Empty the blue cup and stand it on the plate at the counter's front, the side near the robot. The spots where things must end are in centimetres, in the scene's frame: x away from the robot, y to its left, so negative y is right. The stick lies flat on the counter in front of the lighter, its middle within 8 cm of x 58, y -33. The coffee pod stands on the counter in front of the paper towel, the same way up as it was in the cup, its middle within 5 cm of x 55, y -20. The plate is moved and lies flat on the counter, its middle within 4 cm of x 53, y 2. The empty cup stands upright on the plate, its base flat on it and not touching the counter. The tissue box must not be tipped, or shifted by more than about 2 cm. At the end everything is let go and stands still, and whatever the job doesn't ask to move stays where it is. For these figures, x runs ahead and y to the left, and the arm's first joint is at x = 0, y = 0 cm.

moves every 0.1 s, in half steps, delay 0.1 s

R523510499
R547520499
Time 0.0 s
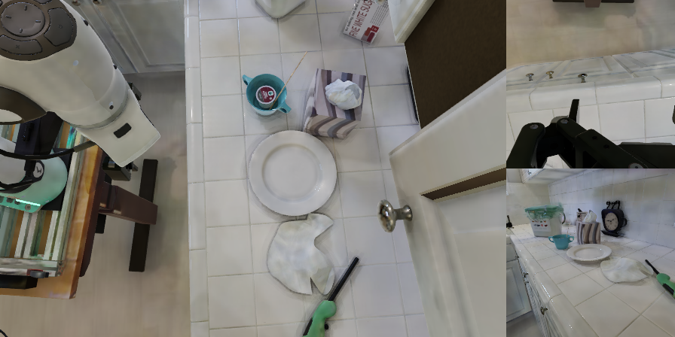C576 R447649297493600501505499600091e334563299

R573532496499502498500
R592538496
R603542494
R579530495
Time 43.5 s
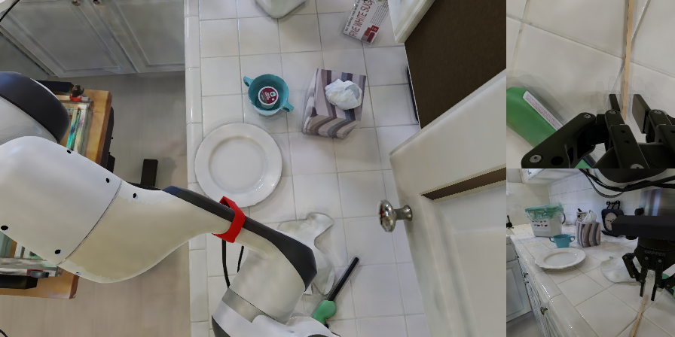C576 R514696215494600496462502592030e420591278

R475440618504518495506
R466468623504516495505
R466488592503514498500
R468496584501514497506
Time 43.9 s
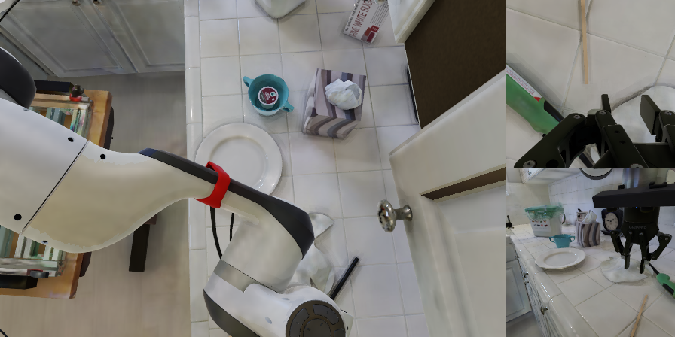C576 R514688231497600498466501594037e415583283

R471496585500514496506
R473492595500516493505
R474490578500512496500
R472488584501512494505
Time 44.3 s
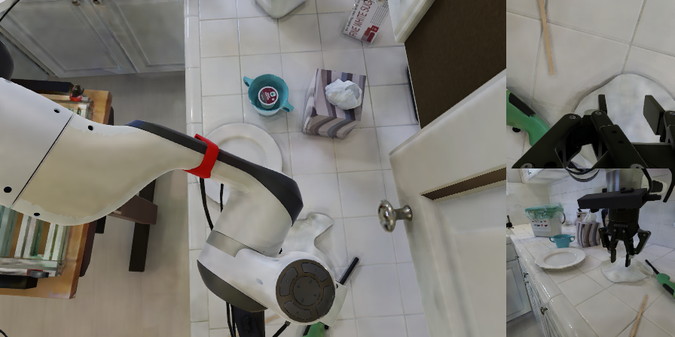C576 R514689242499600499470501595043e412579288

R472486586501514494505
R473486595500514493505
R475488580500512496500
R475488584500512496508
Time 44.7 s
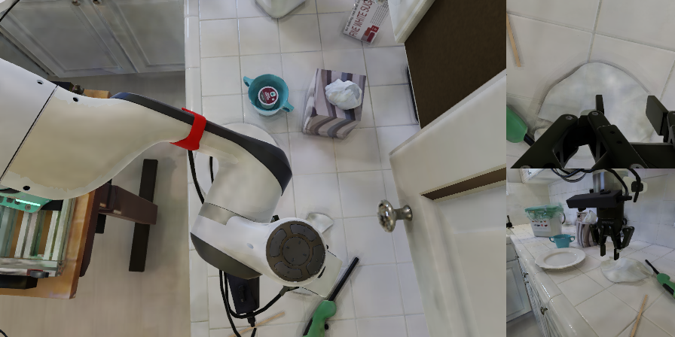C576 R514688254502600499474501597048e408576291

R475488587500512496508
R474488594500514493508
R474488575498510494500
R474488578498510494500
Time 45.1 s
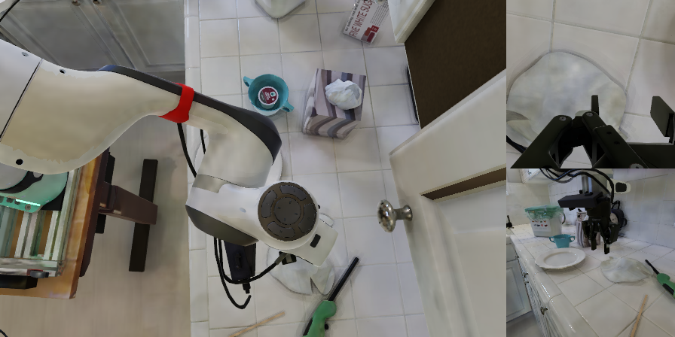C576 R514687266505600501478500597056e405573295

R473486581498512494500
R474486590498514494500
R474488571497510495500
R474488575497510495500
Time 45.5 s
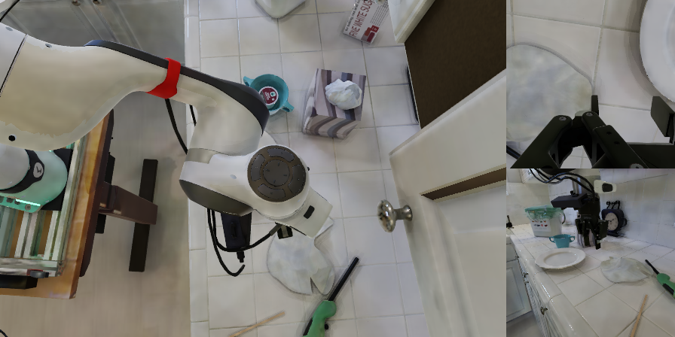C576 R514686278508600501481500598056e401571297

R474488578497512495500
R476486589498514494500
R476488570497510495500
R476488574498510494500
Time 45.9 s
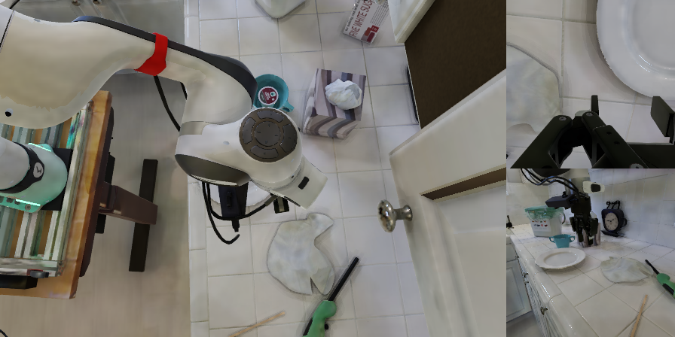C576 R514685290511599501485500599056e399570300

R475488577498512494500
R476486586498514494500
R476488567497510495500
R477488572498510494500
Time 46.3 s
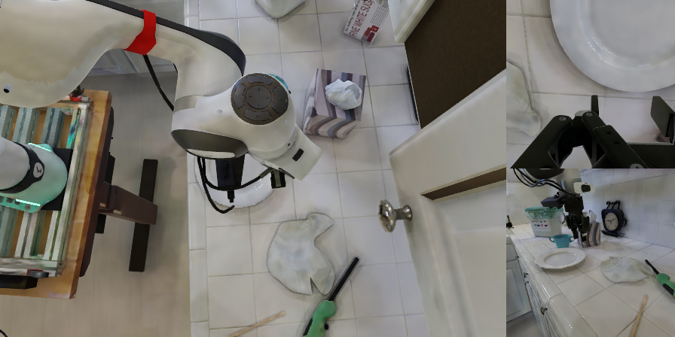C576 R513684301513599501489500599056e397569302

R476488574498512494500
R478488585497512492500
R476488567498510494500
R477490572498510494500
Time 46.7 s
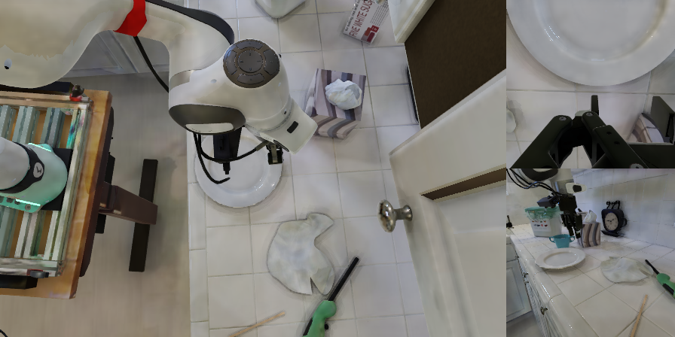C576 R513683313517599501492500600056e395568304

R478490573498512494500
R479490582497514492500
R480490565498510494500
R479496568498510494500
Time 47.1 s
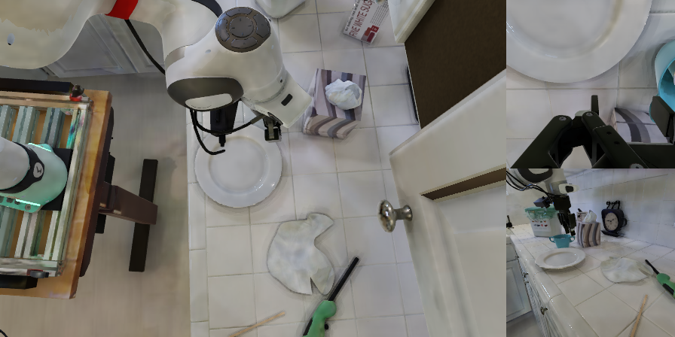C576 R513682325519598501496500600056e394568307

R480498562498510494500
R482502558498510494500
R483504556497508495500
R484504546498508497500
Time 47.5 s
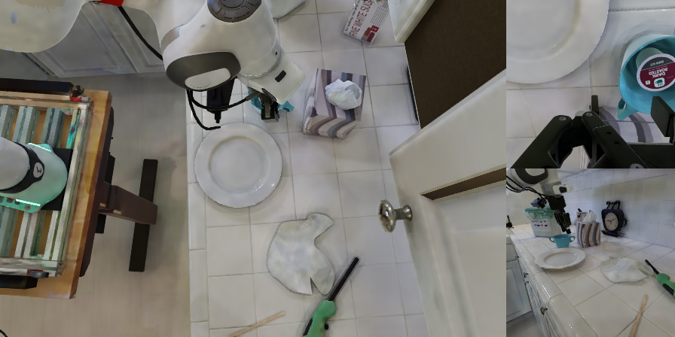C576 R512682334522598501499499600057e394568309

R487508536498508497500
R489510528498506497500
R492510521498506497500
R493510519496506498500
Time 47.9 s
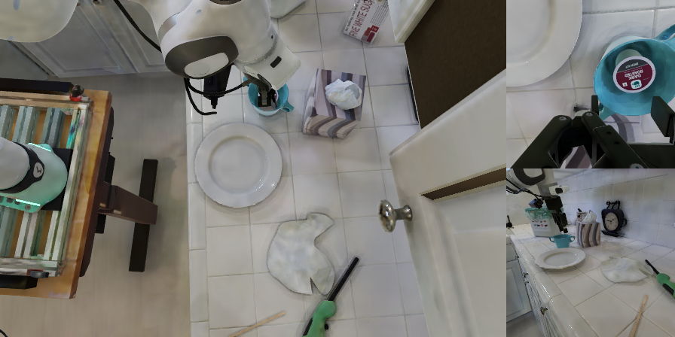C576 R511682340523597501501499600057e394568310

R492510517496506498500
R493508519
R494508520
R495506515
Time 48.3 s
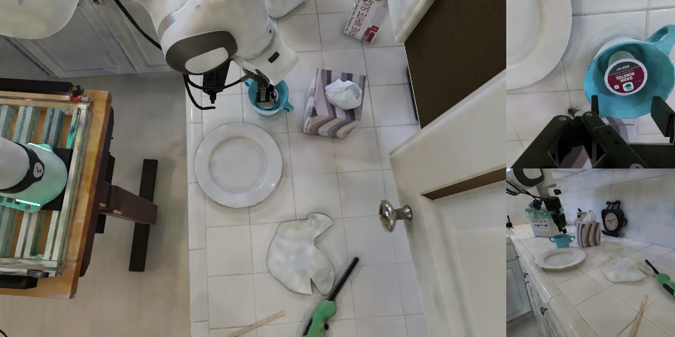C576 R511683342523597500502499600056e394568311

R496506509
R498504504
hold
hold
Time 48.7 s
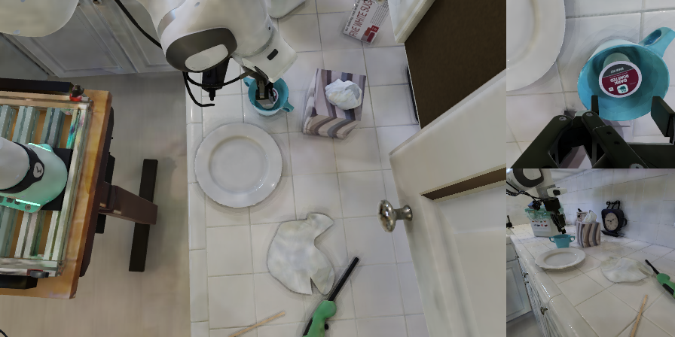C576 R511684343523597500502499600056e394568311

hold
hold
hold
hold
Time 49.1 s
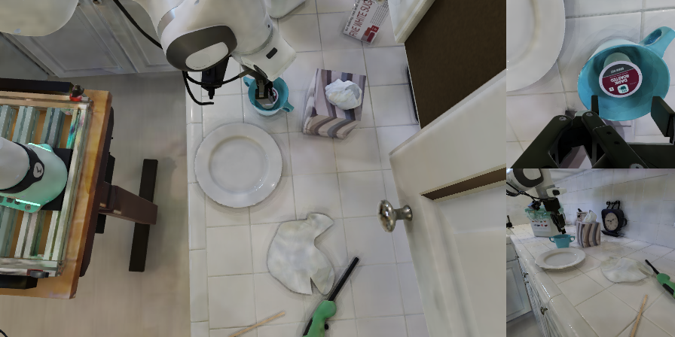C576 R511684343524597499503500600056e394568311

hold
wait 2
R496514498
R496528498
R495528496
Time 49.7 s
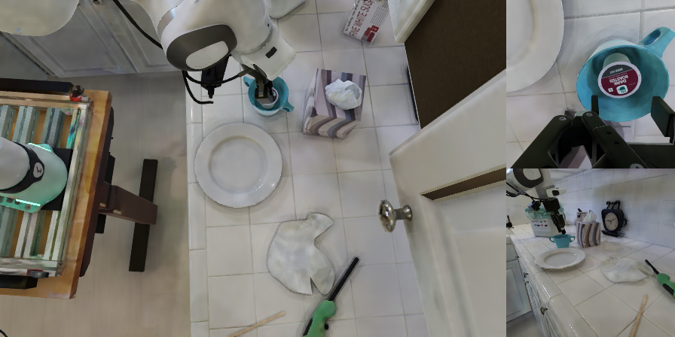C576 R511685343524597499503500600057e395569312

R495532496
R495530496
R498526497
R497520495
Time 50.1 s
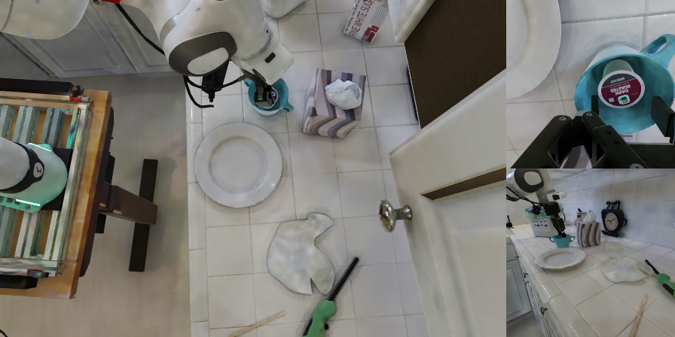C576 R510689344524597499503501600057e396570313

R497518495
R497516495
R497518495
R497520495
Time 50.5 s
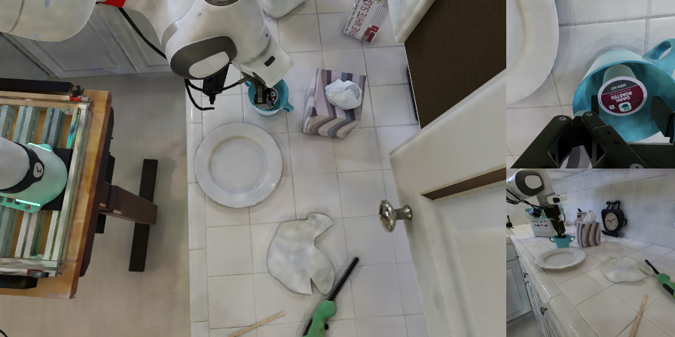C576 R510692344524597499503501600057e398571313

R497516495
R497510495
R498504494
R498502494
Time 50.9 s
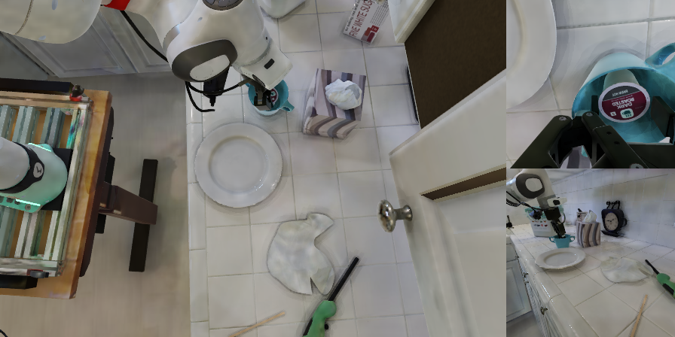C576 R510694344524597499503501600057e398571314

R498500494
R498500494
R498500497
hold
hold
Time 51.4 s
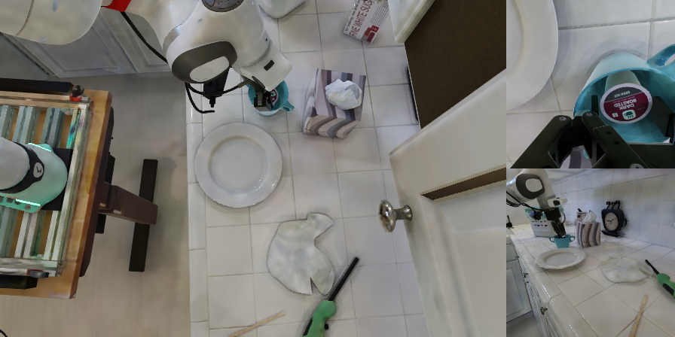C576 R510694343524597499503501600057e398571314

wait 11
R499498498502500499460
R499498498502500499460
R500498500502500499460
R500500500500500500460
